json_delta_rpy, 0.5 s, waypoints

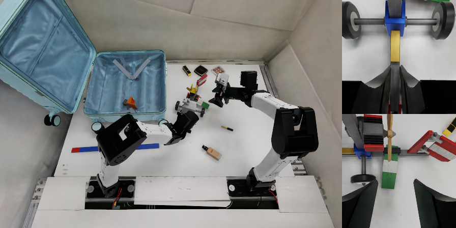R 422 -169 113, 41 80 -43, 91 -38 16, 59. L 325 -35 27, 79 -27 -55, -33 -94 -1, 14. Camera -115 39 850, 51 0 -86, -1 -100 -1

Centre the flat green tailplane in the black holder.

{"right": {"position": {"x": -14.8, "y": -21.1, "z": -55.3}, "rotation": {"roll": 4.8, "pitch": 10.5, "yaw": -4.3}}, "left": {"position": {"x": -0.6, "y": 0.2, "z": 0.0}, "grip": 0.00}}
